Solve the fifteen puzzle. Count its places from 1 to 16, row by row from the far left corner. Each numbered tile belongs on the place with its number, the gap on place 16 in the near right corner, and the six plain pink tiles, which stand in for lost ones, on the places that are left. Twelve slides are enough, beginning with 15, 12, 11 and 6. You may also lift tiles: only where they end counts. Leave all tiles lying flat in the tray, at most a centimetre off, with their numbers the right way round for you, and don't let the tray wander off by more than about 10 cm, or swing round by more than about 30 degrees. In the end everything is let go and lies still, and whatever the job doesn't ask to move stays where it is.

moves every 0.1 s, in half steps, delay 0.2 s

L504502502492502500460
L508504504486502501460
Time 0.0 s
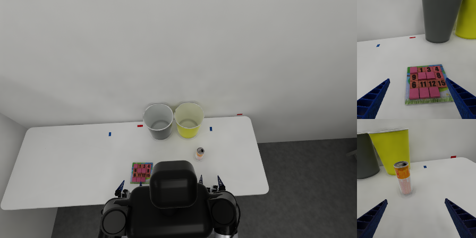C561 R547803314502519598600507497104e544735201 L424805307504528596600506494103e420733195

L514504509478504503460
L518508511470506503460
L519506515468506503460
L519508515468506503460
L519510519470506503473
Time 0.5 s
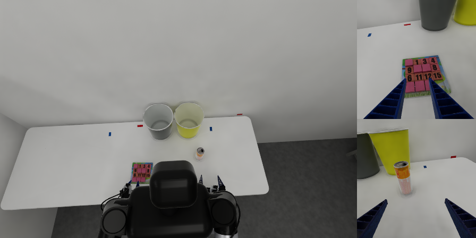C561 R547803314502519598600507497104e544735201 L427809308507548588599505489034e420733195

L519512519470506503490
L519516519470506503500
L519516519472508503500
L511506517484504501500
L509506514488502501500
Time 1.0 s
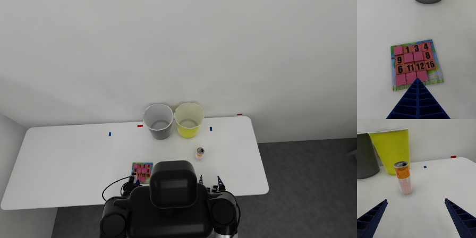C561 R547803314502519598600507497104e544735201 L433814310511573568598503482000e421743200

L510514508484504501500e474540541
L511510513486504501500e468538545
L508508508490504504500
L508506506492502502500
L506508504492502500500
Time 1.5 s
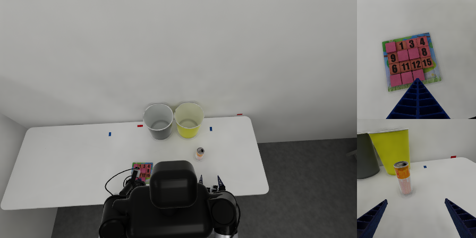C561 R547803314502519598600507497104e544735201 L435817312511582556598501478000e416755210

L506508506494502500500e483516527
L504510504492502500500
L506510504492502502500
L504504504
hold
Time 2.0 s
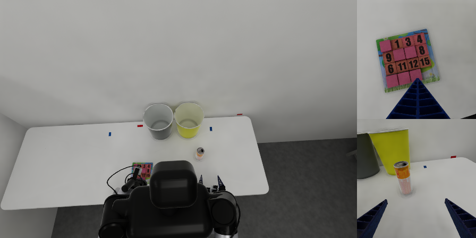C561 R547803314502519598600507497104e544735201 L436820313512586550597500477000e414759217

Le490500504
Le490500504
hold
hold
hold
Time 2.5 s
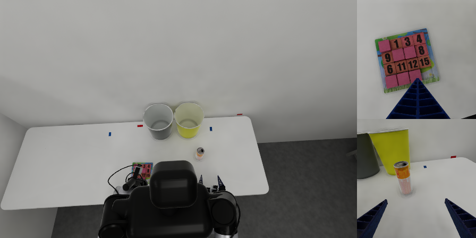C561 R547803314502519598600507497104e544735201 L437820313512587549597500477000e413761219

L513516523
L526532543
L523524531
L519530527e494520538
L521540533e492522544
L521538533
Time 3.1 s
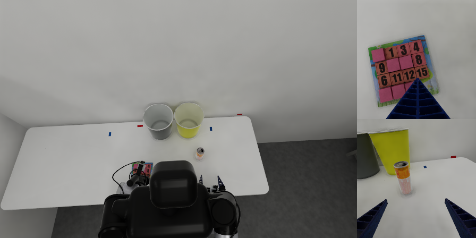C561 R547803314502519598600507497104e544735201 L441825320511586549597500477000e415766225

L511532517
L504528504
L500522496e484496503
L498516492e480494503
L496508490
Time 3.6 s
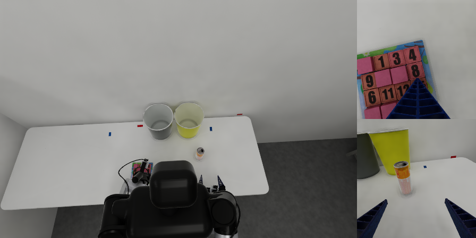C561 R547803314502519598600507497104e544735201 L444833325512586549597500477000e415769231

L497508486
L497504480
L497500480
L497500484
L497500488
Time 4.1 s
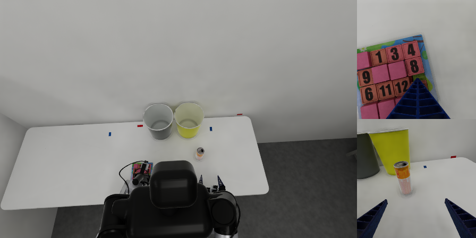C561 R547803314502519598600507497104e544735201 L443834322512586549597500477000e413767229

L497502488
L497502488
L497502488e488492495
L498506490
L498508492
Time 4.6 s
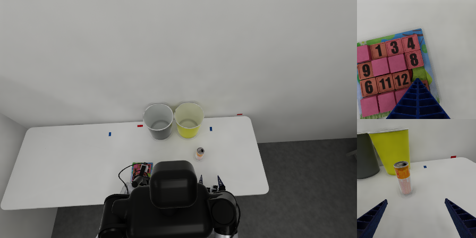C561 R547803314502519598600507497104e544735201 L443834319512586549597500477000e412765226

L498506494
L498504496
L498502496
L498502496
L498502496
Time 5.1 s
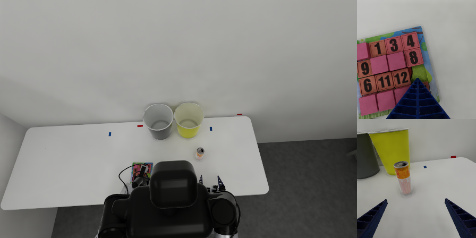C561 R547803314502519598600507497104e544735201 L443835318512586549597500477000e411765226

L498502496
L498502496
L498502498
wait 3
L498482500
L496460500
L470462511
L441478515
L439488513
L441492513
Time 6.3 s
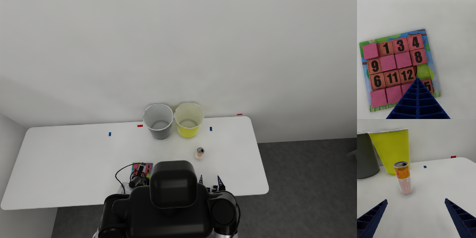C561 R547803314502519598600507497104e544735201 L438830318512587548597499477000e407763226

L435496513
L439496513
L441502511
L435506511
L439506511
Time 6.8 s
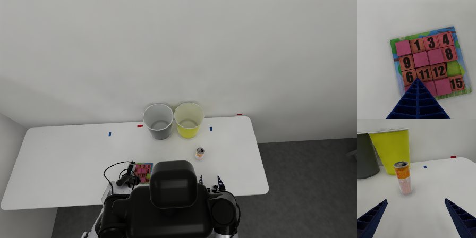C561 R547803314502519598600507497104e544735201 L423830320512587548597500477000e396757227

L470514509
L494524506
L506516504
L508504506
L522498507
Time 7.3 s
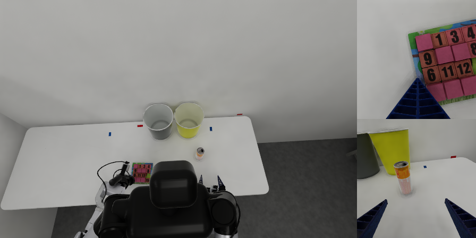C561 R547803314502519598600507497104e544735201 L413834321511587548597500477000e392754228

L532498505
L534498503
L528498503
L524498503
L520494507
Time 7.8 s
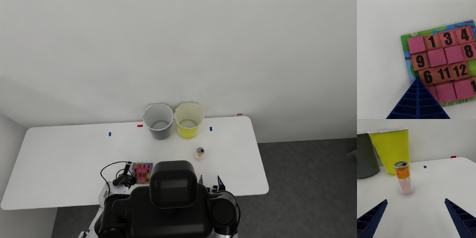C561 R547803314502519598600507497104e544735201 L418835321511587548597501477000e395756228

L518494507
L516494507
L516496507
L516496507
L514494507
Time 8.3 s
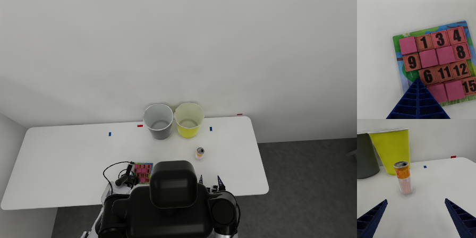C561 R547803314502519598600507497104e544735201 L421835321511587548597500477000e397758227

L510494506
L506494506
L506496506
L504496506
L504496506
L504496504
L502496504
hold
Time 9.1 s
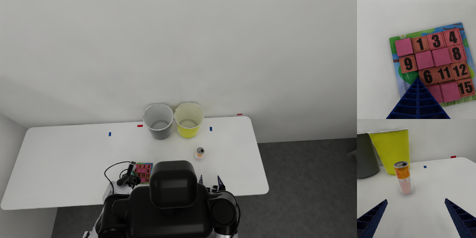C561 R547803314502519598600507497104e544735201 L423834321511587548597500477000e398759228

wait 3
L500484502
L500468504
L495472532
L491484560
L490492544
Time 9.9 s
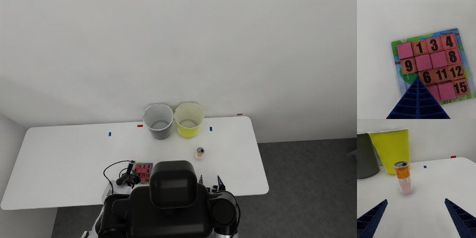C561 R547803314502519598600507497104e544735201 L423830323512587549597500477000e397759229

L490500542
L490506556
L487506573
L487512569
L492510540
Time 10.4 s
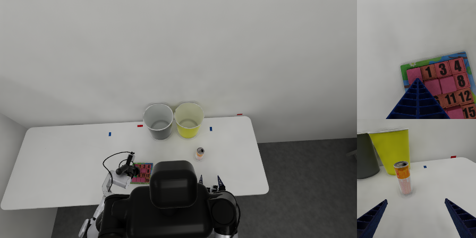C561 R547803314502519598600507497104e544735201 L421829337512586549597500477000e395763242

L498516510
L500526496
L501520478
L500510458
L498504448
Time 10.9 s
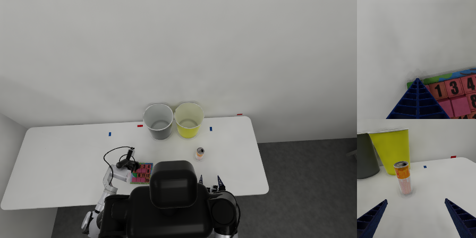C561 R547803314502519598600507497104e544735201 L420832344512586549597500477000e395765248

L496502450
L496502466
L497502482
L498488494
L500474498
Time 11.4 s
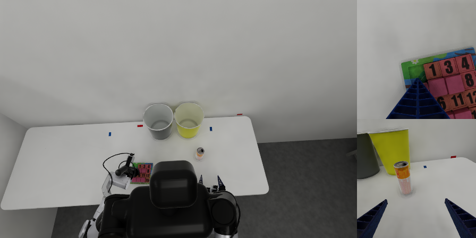C561 R547803314502519598600507497104e544735201 L420833334512586549597500477000e396763240

L528484511
L553498522
L549502518
L518514505
L500526498
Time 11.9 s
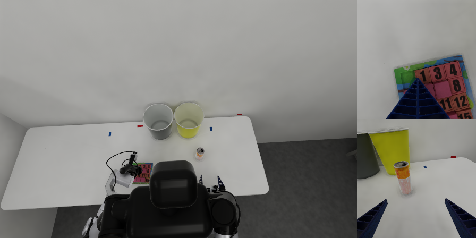C561 R547803314502519598600507497104e544735201 L426830337512586549597500477000e398765242

L496524494
L494518490
L486512491
L476508493
L468508493
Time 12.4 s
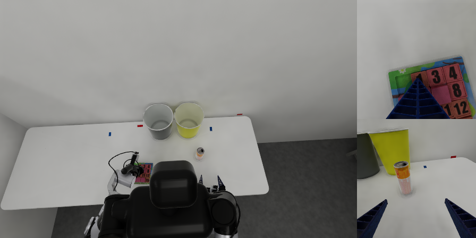C561 R547803314502519598600507497104e544735201 L427834337512586550597500477000e399766243

L468508493
L478508491
L480508491
L482508491
L480508491
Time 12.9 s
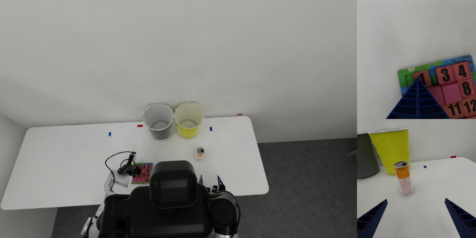C561 R547803314502519598600507497104e544735201 L422834337512586550597500477000e396764242

L484508491
L484508491
L484508491
L482508491
L482508493
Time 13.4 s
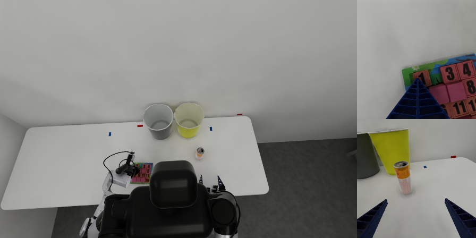C561 R547803314502519598600507497104e544735201 L420834337512586550597500476000e395763242

L484508491
L488508491
L492508492
L492508492
L492508492
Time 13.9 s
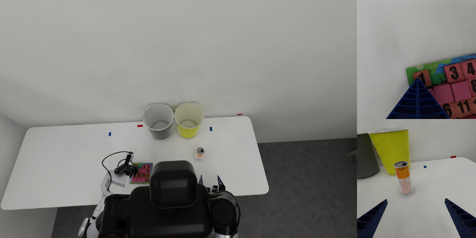C561 R547803314502519598600507497104e544735201 L418834338512586550597500477000e394762241

L492508492
L492508492
L492508492
L492508492
L496490494
L500472496
L513472473
L520484445
L519496429
L523498431
L523502429
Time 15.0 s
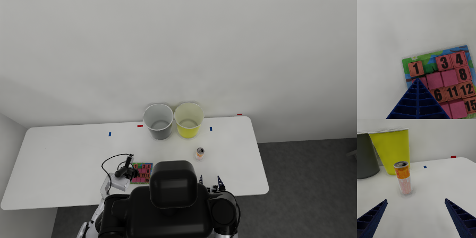C561 R547803314502519598600507497104e544735201 L420829330511586549597501477000e395760236

L523504431
L521508431
L523510429
L523512429
L514518459
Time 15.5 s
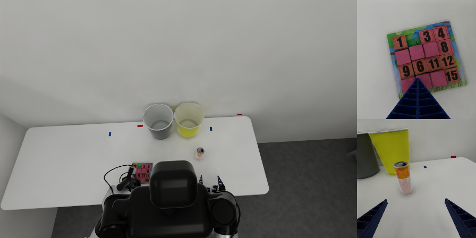C561 R547803314502519598600507497104e544735201 L426829314511586550597501477000e399755221

L505524484
L499518516
L502508536
L504500544
L502500544
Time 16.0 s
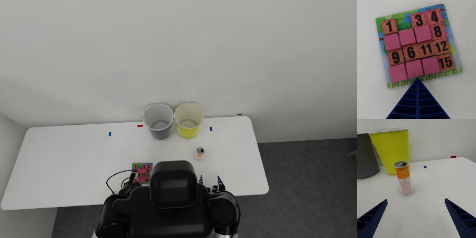C561 R547803314502519598600507497104e544735201 L428833309511586549597500477000e402753216

L501502530
L499502514
L502490502
L504476498
L532478493
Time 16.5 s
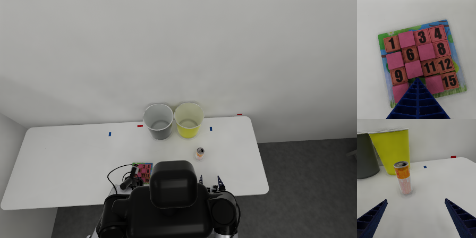C561 R547803314502519598600507497104e544735201 L428833317511586549597500477000e402759223

L557488486
L571492483
L571502483
L573510481
L571514479
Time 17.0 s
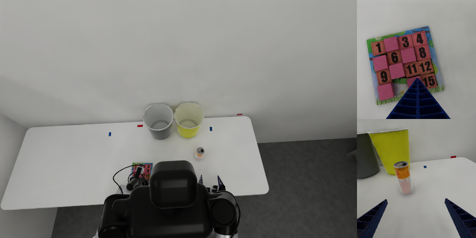C561 R547803314502519598600507497104e544735201 L439829315511586550597501477000e409761222

L541524486
L512532493e494502506
L496522496e482500509
L494508498
L480502499
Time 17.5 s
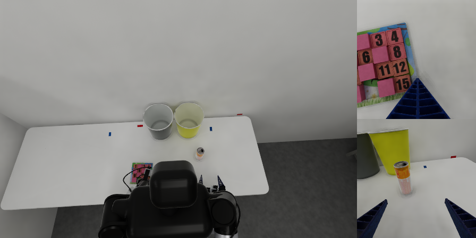C561 R547803314502519598600507497104e544735201 L450833313512586549597500477000e416764221

L466502500
L458502502
L464502500
L470500499
L480500497
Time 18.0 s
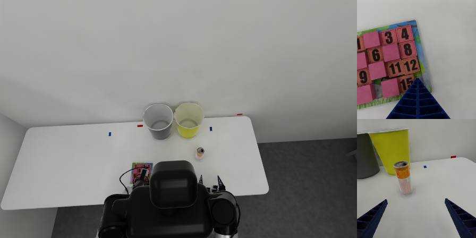C561 R547803314502519598600507497104e544735201 L443834313512586549597500477000e410762222

L488502497
L496486496
L500468496
L502476498
L500494498
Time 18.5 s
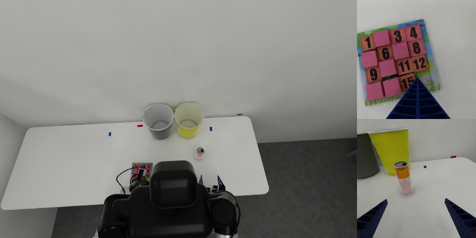C561 R547803314502519598600507497104e544735201 L440832313512586549597500477000e407760222

L498502496
L498502496
L498502496
L498502496
hold
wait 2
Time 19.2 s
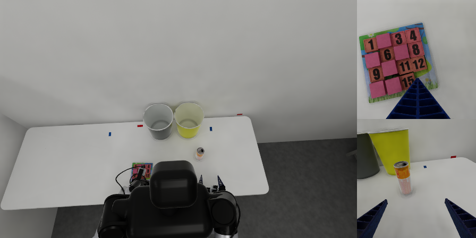C561 R547803314502519598600507497104e544735201 L440830313512586549597500477000e406760221

hold
L484478493500502500540
L470456489500502500540
L464446490500500500540
L466444489500500500540
L478466495502500502540
L494490500502500500540
L500500500500500500529
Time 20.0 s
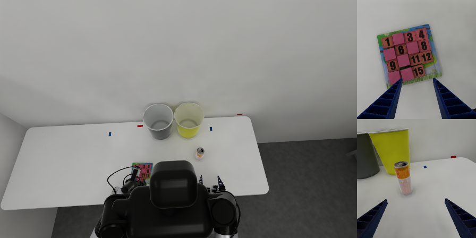C561 R547803314502519598600507497104e544735201 L433819310512587548597500476066e399754219

L500500502500500500514
hold
hold
hold
hold
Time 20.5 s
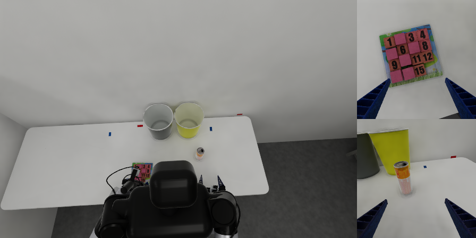C561 R547803314502519598600507497104e544735201 L433819310512587548597500476102e399753219

hold
hold
hold
hold
hold
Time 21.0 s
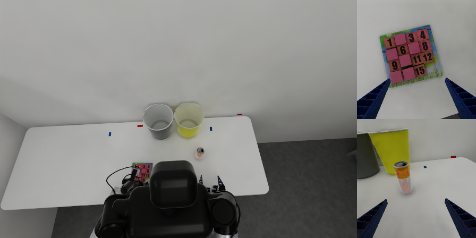C561 R547803314502519598600507497104e544735201 L433819310512587548597500476102e399753219

hold
hold
hold
hold
hold
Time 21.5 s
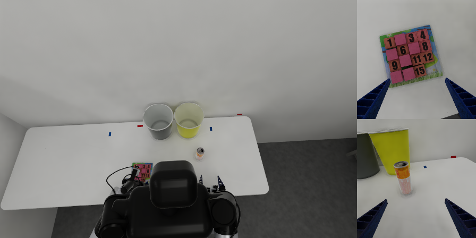C561 R547803314502519598600507497104e544735201 L433819310512587549597500476102e399753219

done
